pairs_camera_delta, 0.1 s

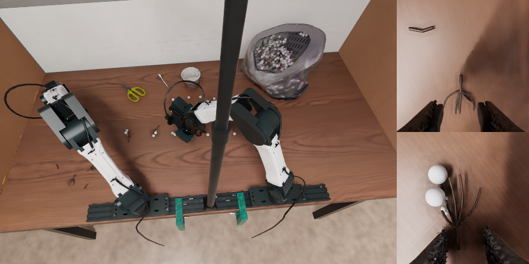R -60 15 996, -24 33 91, 55 -73 41, 27. L -505 -13 977, -12 49 86, 16 -85 51, 27. Camera 879, -2 -51 -86

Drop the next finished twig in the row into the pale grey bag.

R: position x=-8 y=+3 z=+1 rotation rx=+0.2 ry=-1.0 rz=-0.4 grip=+1 | L: position x=+0 y=+0 z=+0 rotation rx=-0.1 ry=+0.0 rz=+0.0 grip=+1
